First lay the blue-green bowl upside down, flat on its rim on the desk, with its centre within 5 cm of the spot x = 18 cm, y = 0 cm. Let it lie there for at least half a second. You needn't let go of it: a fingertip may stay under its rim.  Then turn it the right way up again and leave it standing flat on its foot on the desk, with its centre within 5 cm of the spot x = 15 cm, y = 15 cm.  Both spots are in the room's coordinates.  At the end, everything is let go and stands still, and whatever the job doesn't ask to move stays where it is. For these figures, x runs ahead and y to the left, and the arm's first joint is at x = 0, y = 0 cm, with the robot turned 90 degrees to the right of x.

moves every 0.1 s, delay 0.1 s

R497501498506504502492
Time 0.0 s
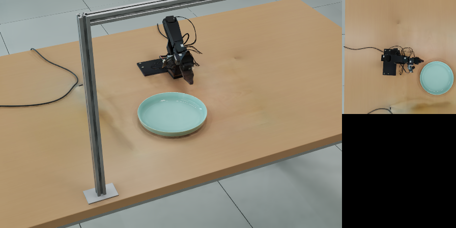C535 R513706578529544415508410456080

R493501496511506505492
R487500493519512507475
R483503492528515508478
R482501492529516506465
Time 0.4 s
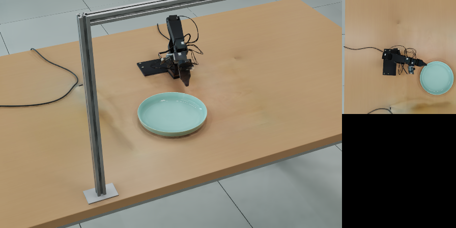C535 R509708577513568428506427432066

R481502493530515505474
R484500494522511503475
R489499496515508501485
R494499498506503500491
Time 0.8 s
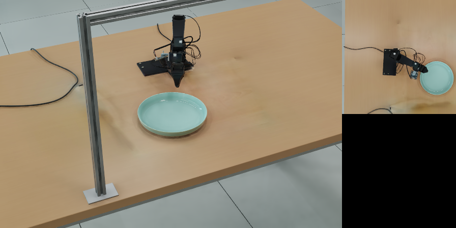C535 R502710575498592460492460409034

R498498498
R500498499
R500498498
R500498498
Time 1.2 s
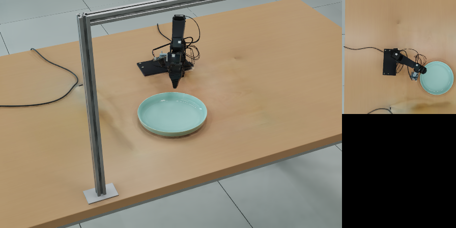C535 R501710575497593464490464407028

R500498499
R500498499
R500498498
R500498499
R500498499
R500498499
R500498499
R500498498
R499502497
R499505496497498501500
R499510497
R499515498
R500513499501499501495
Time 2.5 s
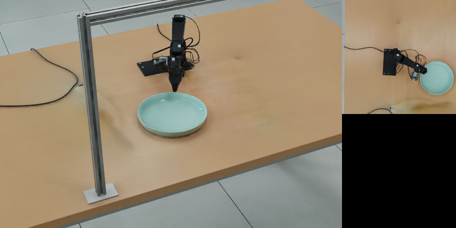C535 R501713574496592461491461409028

R500508498501499501495
R499503496500499501486
R499500496500499501488
R500499495499499501478
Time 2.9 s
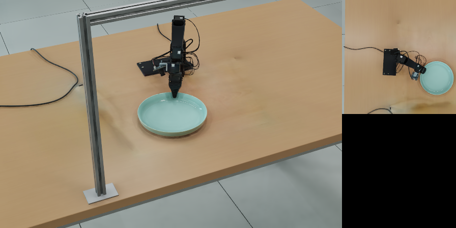C535 R501717573496593464491464407019

R500498495498499501483
R500498496498499501490
hold
R500496499498498501500
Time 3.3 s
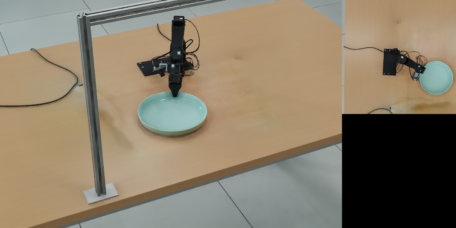C535 R501716572496592462491462408003

R500493499496498501500
R500486497492498501498
R499481495489499502498
R499477493484499502498
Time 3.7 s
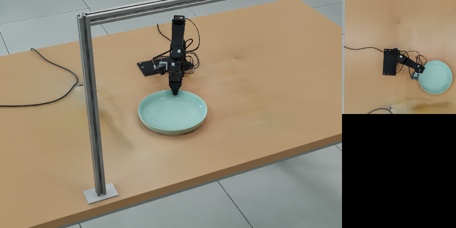C535 R501715573496593463491463407003

R499474492481499502498
R499481493485499502498
R499488494491499502498
R499490494492499502498
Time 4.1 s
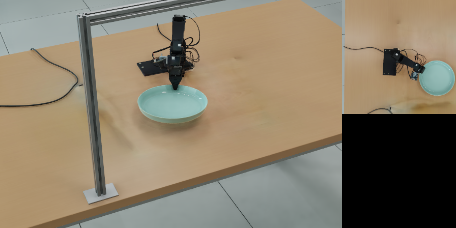C535 R501711573496589454491454412003

R499490494492499501498
R499490494492499501498
R499490494492499502498
R499490494492499502498
R499490494492499501498
R499490493492499501498
R499490494492499502498
R499490494492499502498
R499490494492499502498
R499490494492499501498
R500489493491499501498
R502488493491498501498
R508482492487500496498
R513477491483501492498
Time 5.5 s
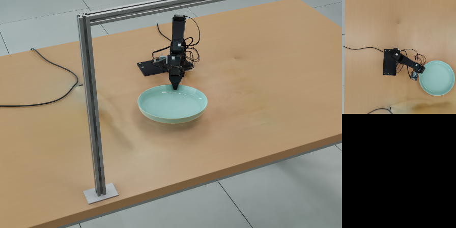C535 R502710573497588453490453412003

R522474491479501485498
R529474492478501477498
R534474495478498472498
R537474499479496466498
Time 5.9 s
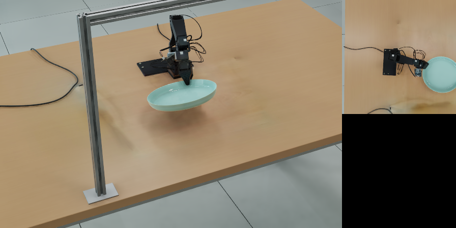C535 R511704571514577438471443423003

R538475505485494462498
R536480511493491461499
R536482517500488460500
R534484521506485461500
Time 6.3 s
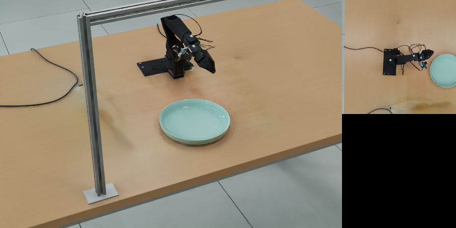C535 R527695573554545429444457430000

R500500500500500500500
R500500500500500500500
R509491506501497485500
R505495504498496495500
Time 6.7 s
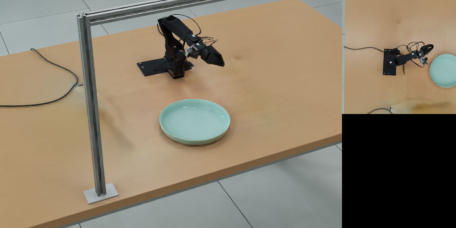C535 R532693576567534434439473425000

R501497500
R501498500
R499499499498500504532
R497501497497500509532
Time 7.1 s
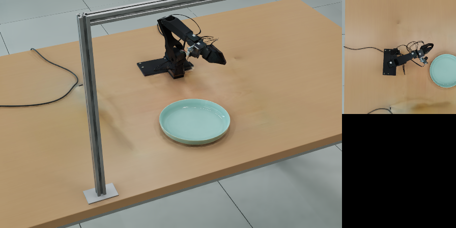C535 R532692577568533435440474424002

R492504492495501518526
R488507488495502525512
R485509487497501530500
R482511486499499534500
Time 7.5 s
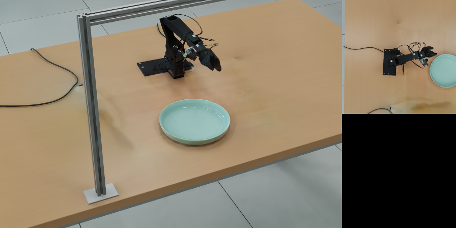C535 R528696573555550433451454426030

R480512486503497534500
R479513487506495533500
R479513489509492529500
R479513491511491526500
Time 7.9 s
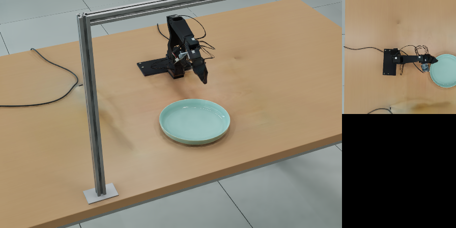C535 R520703568526576441484443419031

R482510493511490520500
R485509495511491516500
R489506496508493510500
R492503497505495506500
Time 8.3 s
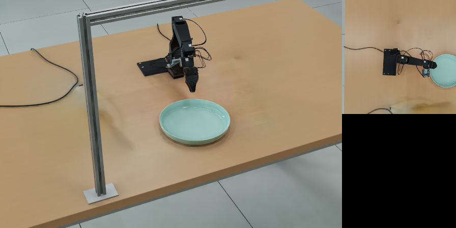C535 R512708566509591459510458410031

R496500497501497503500
R499499498
R500498498
R500498499
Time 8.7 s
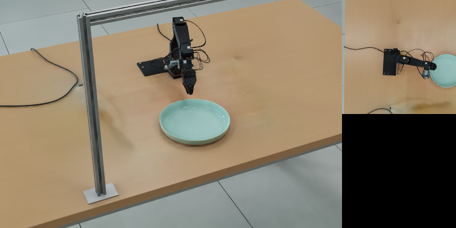C535 R511709566506593463514462408031

R500498499
R500498498
R500498499
R500498499
R500498498
R500498499
R500498499
R500498499
R500498499
R499503498
R498508498
R498514499500499501495
R499515498500499501495
R500512497501499501492
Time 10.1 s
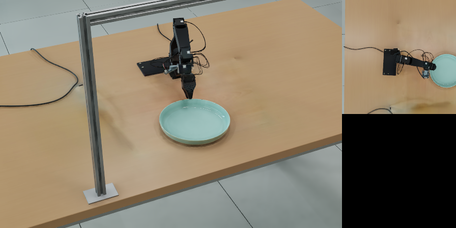C535 R511713565506592462514461409029

R500508497500499501495
R500503496499499501487
R500500495499499501489
R500499495499499500478
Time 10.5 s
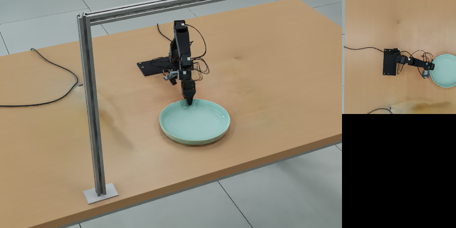C535 R511717565505593463514463408019

R500498495498499500483
R500498497499499500490
R500499498
R500496498498499500500
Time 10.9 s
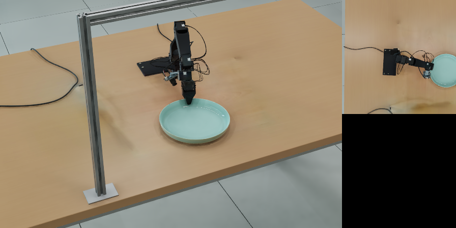C535 R511716563505592462514462409003

R500492499496498500500
R500486498492498499497
R501480495488499498497
R501476494484499498497
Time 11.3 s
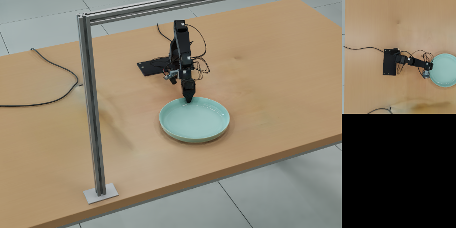C535 R511716565505593464514463408003

R501473493481499498497
R501482494487499498497
R500489495492499499497
R500491495493499500497
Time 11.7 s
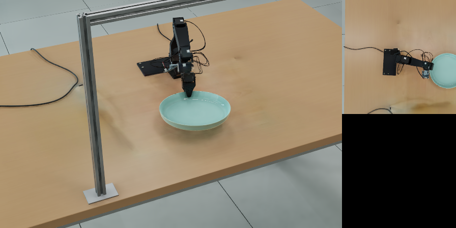C535 R511711564507588454513453413003

R501491495492499499497
R500491495493499499497
R500491495493499500497
R501490494492499499497
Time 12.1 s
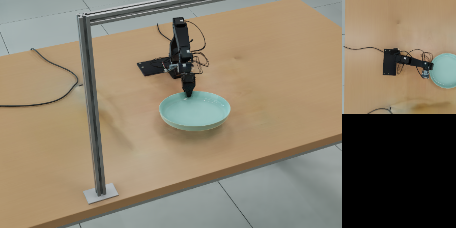C535 R511711564507589454513454412003

R501490494492499499497
R501491495493499500497
R500491495493499500497
R500490494492499500497
R501491495492499499497
R501491495492499499497
R501490495492499499497
R502489494492499499497
R506485495490499496497
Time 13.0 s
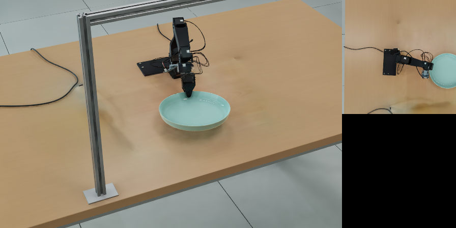C535 R511711564507588454513453413003

R510481496489500494497
R517479498487501488497
R521478499486503483497
R526476501484502478497
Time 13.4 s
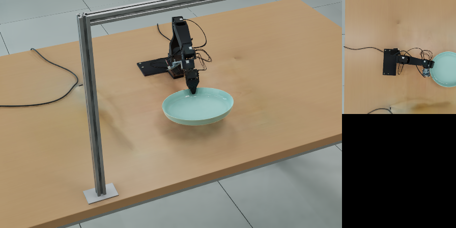C535 R515708565514585448503448415003

R529477505485501474497
R529478508488500471497
R529478511490498469497
R529478514493496468497
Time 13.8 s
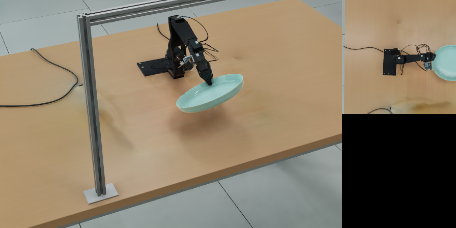C535 R526702568538569438477443422003

R528477516496495466497
R526478519500494465497
R525478521503492465497
R523477524506490465497
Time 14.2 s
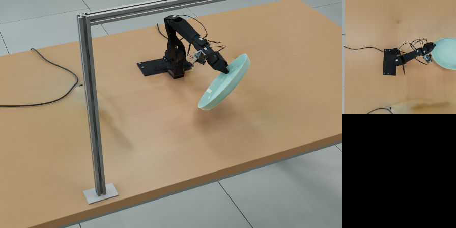C535 R537697575566548442455464418003

R522476525509488465497
R520475528512486466497
R518475529515485467497
R515476531518483468497
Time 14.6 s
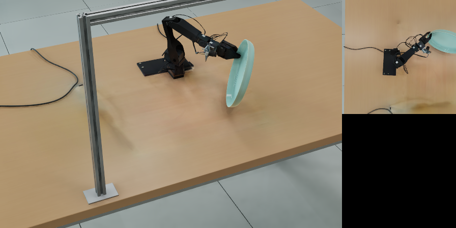C535 R546692586589523462459505409003

R513478533521481469497
R511483534524479472497
R509487535525477474497
R505491536527476479497
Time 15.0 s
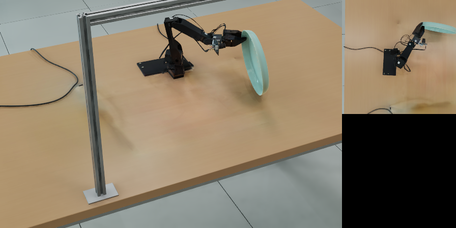C535 R552687600599495490494551414003

R502493537529474483497
R499494536530473488497
R496495536530473492497
R494498531529474498497
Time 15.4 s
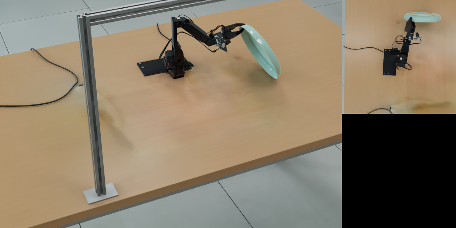C535 R552686615595476519530581450003

R493498527528476502497
R495499520523482504497
R496500515520485505497
R497499509514491503497
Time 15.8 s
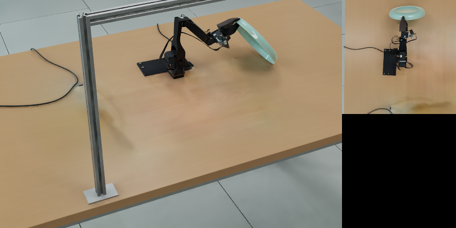C535 R550686625589470535534594497003

R498499505508494501497
R497504501504497502514
R495510500500499503500
R491510498497499505505
